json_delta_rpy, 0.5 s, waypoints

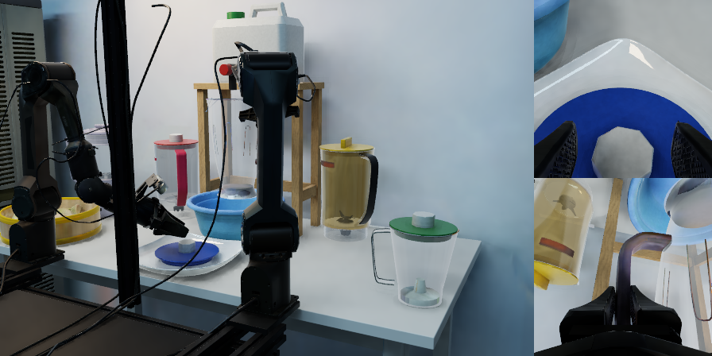R 381 -116 287, 75 10 -65, -21 97 -9, 16. L 157 17 79, 62 -62 -48, -71 -71 0, 50. Camera -817 -725 421, 87 46 -18, 47 -88 -1

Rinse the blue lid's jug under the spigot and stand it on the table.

{"right": {"position": {"x": 18.7, "y": 20.0, "z": 2.9}, "rotation": {"roll": -0.3, "pitch": -0.8, "yaw": 0.5}, "grip": 0.00}, "left": {"position": {"x": 25.7, "y": -4.4, "z": 68.0}, "rotation": {"roll": -5.7, "pitch": -5.4, "yaw": 7.0}, "grip": 0.28}}
